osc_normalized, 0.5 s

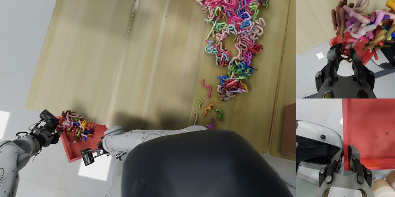R 156 257 -66, -12 40 -91, 96 27 -1, 13. L 263 427 41, 37 -34 -87, -67 -74 1, 22. Camera 197 33 1025, 16 -2 -99, -12 -99 0

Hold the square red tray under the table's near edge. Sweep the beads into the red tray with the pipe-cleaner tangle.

[0.000, 0.000, 0.000, 0.000, 0.000, 0.000, 1.00, 0.631, 0.281, 0.051, 0.001, -0.003, 0.112, 1.00]
